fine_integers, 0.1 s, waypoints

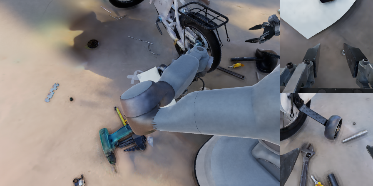R 288 -451 218, 73 31 -61, 38 -92 -2, 101. L 298 28 99, 0 0 -100, 47 -88 0, 37. Camera 109 472 956, 35 -29 -89, -65 -76 0
28773,-45144,21755,-26161,-5053,-12794,10140,29789,2778,9864,-30462,-7676,-24,3684

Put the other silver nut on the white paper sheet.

28773,-45144,21755,-26161,-5053,-12794,10140,28610,-371,8811,-31386,-2997,-13,3780
